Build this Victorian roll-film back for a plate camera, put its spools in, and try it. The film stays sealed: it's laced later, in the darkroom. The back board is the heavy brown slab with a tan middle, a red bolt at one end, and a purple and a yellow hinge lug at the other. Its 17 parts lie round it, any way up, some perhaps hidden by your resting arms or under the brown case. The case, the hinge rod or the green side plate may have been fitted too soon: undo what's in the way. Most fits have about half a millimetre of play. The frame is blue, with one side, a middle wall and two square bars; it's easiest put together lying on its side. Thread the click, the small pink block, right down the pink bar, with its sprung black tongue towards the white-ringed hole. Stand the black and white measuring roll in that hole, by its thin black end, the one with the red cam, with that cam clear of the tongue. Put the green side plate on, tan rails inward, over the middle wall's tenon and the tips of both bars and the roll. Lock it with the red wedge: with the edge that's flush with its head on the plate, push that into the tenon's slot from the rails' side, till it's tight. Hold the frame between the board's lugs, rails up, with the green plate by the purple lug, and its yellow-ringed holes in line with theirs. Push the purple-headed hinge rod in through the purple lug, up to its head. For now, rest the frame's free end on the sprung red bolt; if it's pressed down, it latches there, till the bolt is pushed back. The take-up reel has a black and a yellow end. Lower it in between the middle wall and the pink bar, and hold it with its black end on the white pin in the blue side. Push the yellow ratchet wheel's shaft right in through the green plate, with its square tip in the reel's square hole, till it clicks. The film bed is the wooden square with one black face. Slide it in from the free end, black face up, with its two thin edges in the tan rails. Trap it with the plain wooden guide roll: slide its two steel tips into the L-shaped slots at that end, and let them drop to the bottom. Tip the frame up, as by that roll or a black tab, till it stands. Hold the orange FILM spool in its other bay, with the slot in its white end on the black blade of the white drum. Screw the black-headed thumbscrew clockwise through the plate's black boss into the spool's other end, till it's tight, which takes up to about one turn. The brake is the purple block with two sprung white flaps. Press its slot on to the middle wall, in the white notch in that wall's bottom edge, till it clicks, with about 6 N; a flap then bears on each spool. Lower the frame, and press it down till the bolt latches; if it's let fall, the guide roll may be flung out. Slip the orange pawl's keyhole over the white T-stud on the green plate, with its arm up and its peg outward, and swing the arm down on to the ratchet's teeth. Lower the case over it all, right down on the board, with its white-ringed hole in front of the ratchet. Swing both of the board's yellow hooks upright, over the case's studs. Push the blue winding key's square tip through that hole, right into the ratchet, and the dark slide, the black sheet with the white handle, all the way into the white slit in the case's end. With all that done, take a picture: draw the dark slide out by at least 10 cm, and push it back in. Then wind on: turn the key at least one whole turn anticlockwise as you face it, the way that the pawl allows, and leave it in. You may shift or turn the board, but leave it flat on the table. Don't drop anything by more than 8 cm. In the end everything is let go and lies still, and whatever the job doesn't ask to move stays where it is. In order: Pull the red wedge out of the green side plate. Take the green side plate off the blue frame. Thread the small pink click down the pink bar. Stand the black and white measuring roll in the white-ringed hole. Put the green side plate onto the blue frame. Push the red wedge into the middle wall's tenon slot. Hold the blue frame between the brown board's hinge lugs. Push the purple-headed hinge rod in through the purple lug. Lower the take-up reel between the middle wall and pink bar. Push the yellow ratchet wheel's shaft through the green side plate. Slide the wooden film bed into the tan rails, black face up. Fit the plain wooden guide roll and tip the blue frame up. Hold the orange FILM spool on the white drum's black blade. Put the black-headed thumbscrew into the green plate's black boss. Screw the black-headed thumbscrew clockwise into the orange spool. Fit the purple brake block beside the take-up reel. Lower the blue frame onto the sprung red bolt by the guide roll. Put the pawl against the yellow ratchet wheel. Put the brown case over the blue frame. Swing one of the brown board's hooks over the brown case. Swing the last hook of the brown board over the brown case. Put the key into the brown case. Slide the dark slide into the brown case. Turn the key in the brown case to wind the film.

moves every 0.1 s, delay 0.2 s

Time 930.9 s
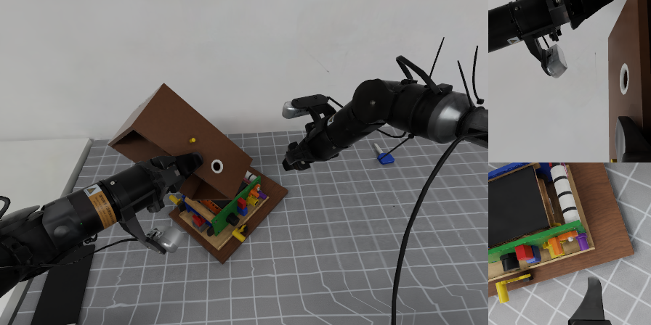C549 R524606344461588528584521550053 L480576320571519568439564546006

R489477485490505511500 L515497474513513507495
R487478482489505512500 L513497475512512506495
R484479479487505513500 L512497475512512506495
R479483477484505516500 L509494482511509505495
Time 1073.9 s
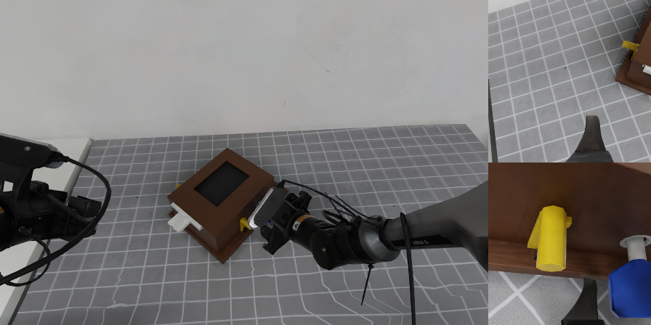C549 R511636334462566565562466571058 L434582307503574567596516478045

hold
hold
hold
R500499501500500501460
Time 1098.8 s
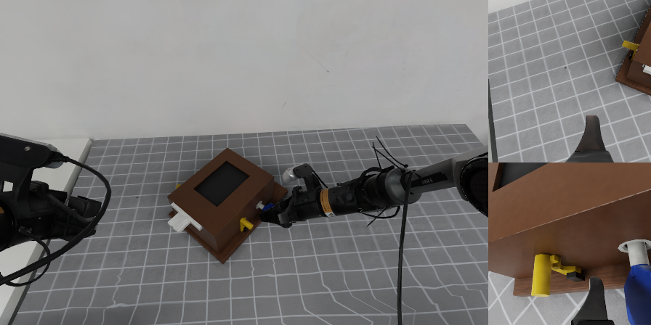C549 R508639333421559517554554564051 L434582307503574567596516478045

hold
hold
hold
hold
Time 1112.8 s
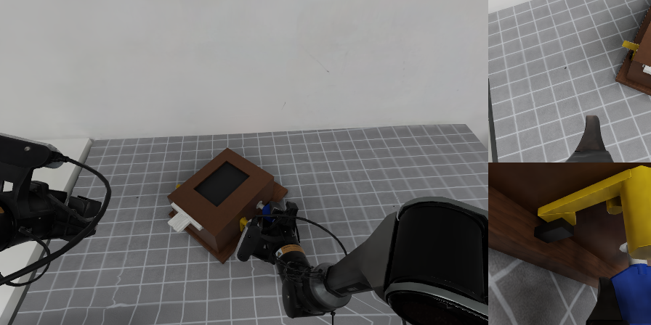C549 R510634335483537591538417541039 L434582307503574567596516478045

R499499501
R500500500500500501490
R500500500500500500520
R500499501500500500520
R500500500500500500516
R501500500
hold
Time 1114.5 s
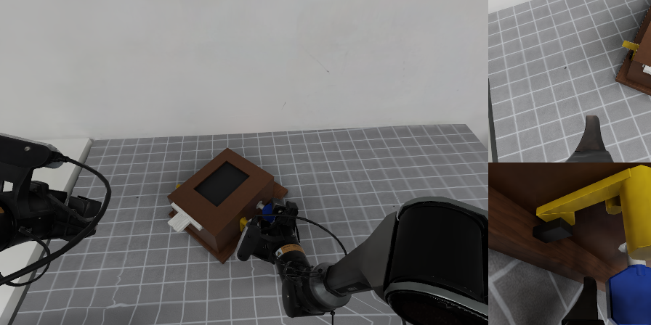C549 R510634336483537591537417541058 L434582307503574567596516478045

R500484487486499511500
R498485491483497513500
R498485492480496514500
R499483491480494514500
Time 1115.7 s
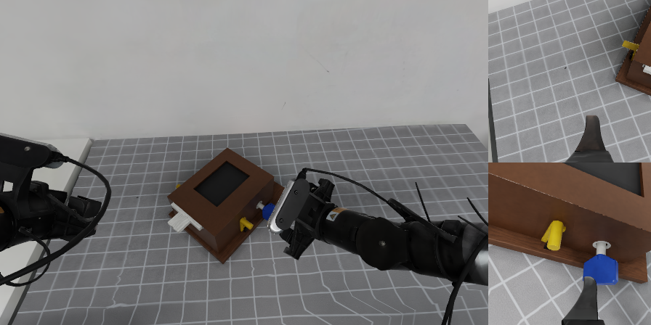C549 R517611324453564561553465577058 L434582307503574567596516478045

R537449509501505507500
R540450507502506505500
R545454502502507503500
R548457499503508501500
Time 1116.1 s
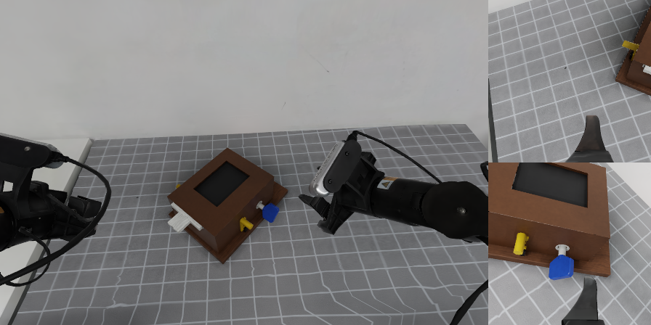C549 R529595326450560563560472575058 L434582307503574567596516478045

R545464495502509499500
R540470492502508498500
R537474491501508497500
R534478490501508497500
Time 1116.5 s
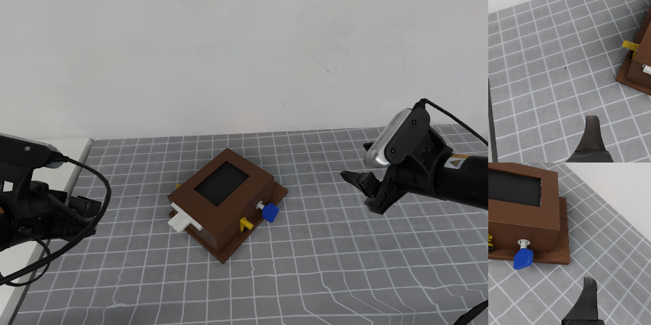C549 R545582326456557570568470567058 L434582307503574567596516478045

R529481490501508498500
R524485491501507498500
R520487492500506498500
R516489494500505498500
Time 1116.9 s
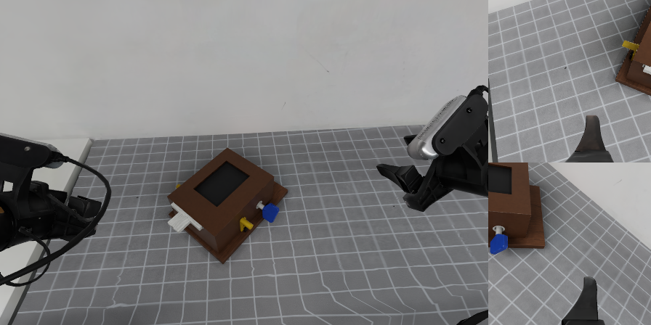C549 R557576323465557574574468560058 L434582307503574567596516478045

R510491496501503499500
R508492496501502499500
R508492496501502499500
R508492496501502499500
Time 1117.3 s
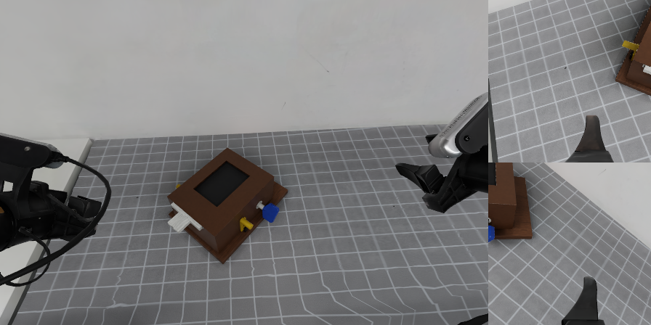C549 R562574321470558576576466555058 L434582307503574567596516478045

R507492496501502499500
R507492496501502499500
R507492496501502499500
R505493497
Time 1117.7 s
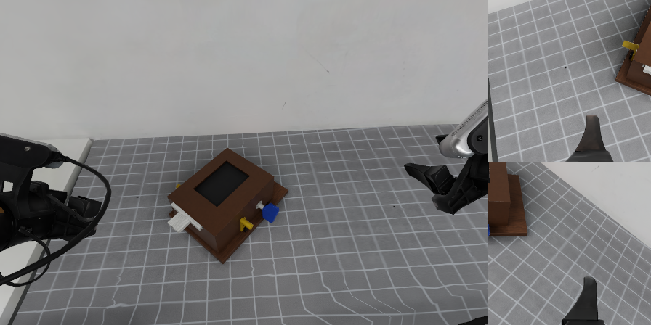C549 R565573320473558577577466553058 L434582307503574567596516478045

R503494499
R501495500
R500495500
R500495500
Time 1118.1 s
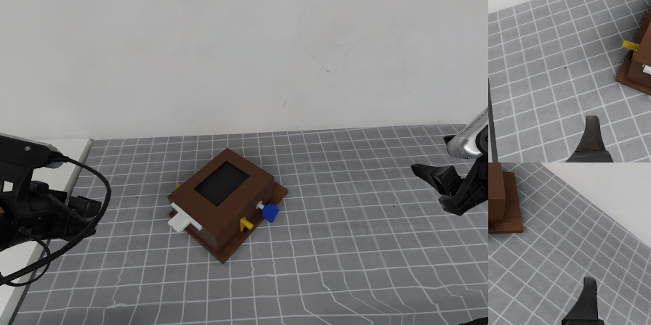C549 R566572319474558577578465552058 L434582307503574567596516478045

R500495500
R500496500
R499497500
hold
hold
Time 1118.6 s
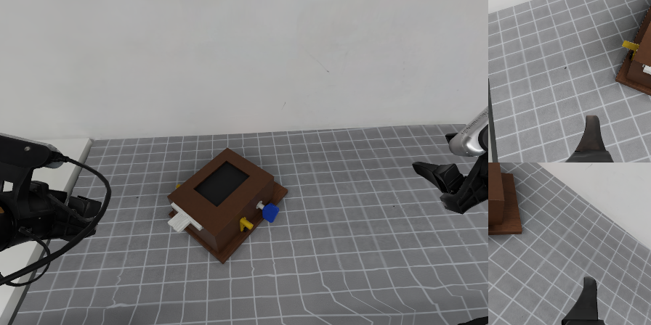C549 R566571319474558578578465552058 L434582307503574567596516478045

hold
hold
hold
hold
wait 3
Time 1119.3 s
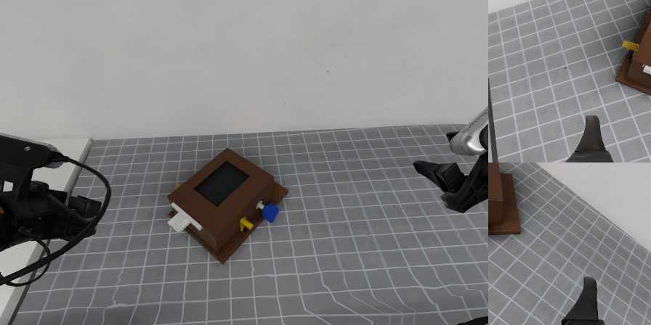C549 R567571319475557578578465551058 L434582307503574567596516478045

hold
hold
hold
hold
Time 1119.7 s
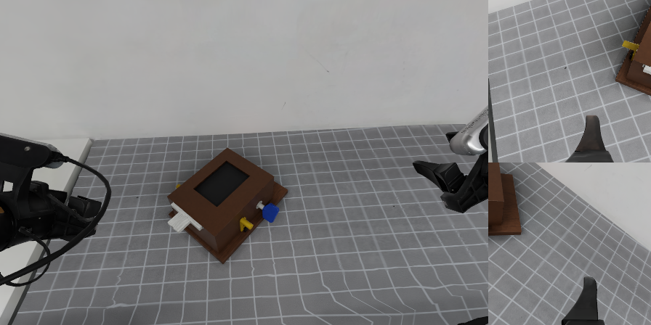C549 R566571319475557578578465552058 L434582307503574567596516478045

hold
hold
hold
hold
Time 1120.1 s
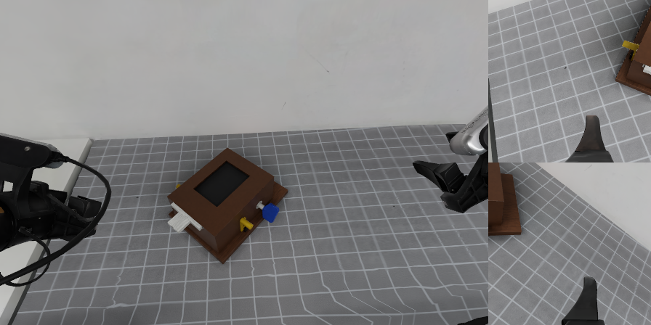C549 R566571319475557578578465552058 L434582307503574567596516478045

done
